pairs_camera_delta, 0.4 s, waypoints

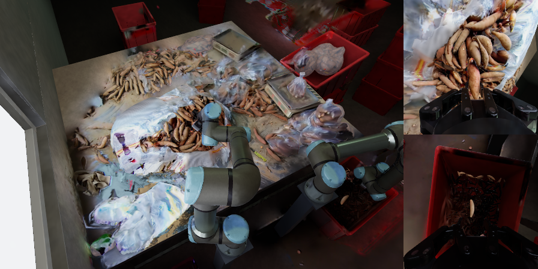R 1161 401 1777, -1 61 79, -65 -61 46, 61. L -14 -80 1377, -22 9 97, -75 -65 -11, 31. Camera 2071, 0 -61 -80

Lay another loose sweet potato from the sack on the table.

R: position x=+0 y=+0 z=+0 rotation rx=+0.0 ry=+0.1 rz=+0.0 grip=-1 | L: position x=+90 y=+82 z=-60 rotation rx=-9.6 ry=-5.1 rz=-23.5 grip=-31
